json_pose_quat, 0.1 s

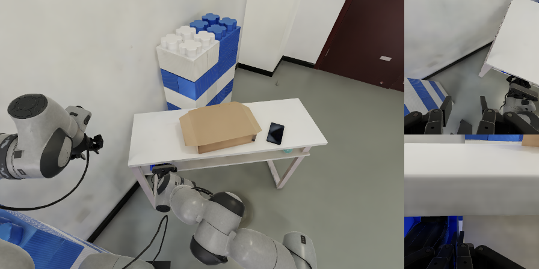R 584 237 647, 93 10 -35, 11 -99 1, 4. L 350 425 1108, 29 17 -94, 50 -87 0, 43. Camera -54 8 1706, 63 1 -78, -1 -100 -1
{"right": {"position": [0.584, 0.237, 0.647], "rotation": [0.026, -0.821, -0.046, -0.568], "gripper": 0.004}, "left": {"position": [0.350, 0.425, 1.108], "rotation": [0.043, -0.952, -0.254, -0.166], "gripper": 0.043}}

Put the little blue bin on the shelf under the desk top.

{"right": {"position": [0.600, 0.244, 0.632], "rotation": [0.032, -0.828, -0.046, -0.558], "gripper": 0.000}, "left": {"rotation": [0.043, -0.952, -0.254, -0.165], "gripper": 0.044}}
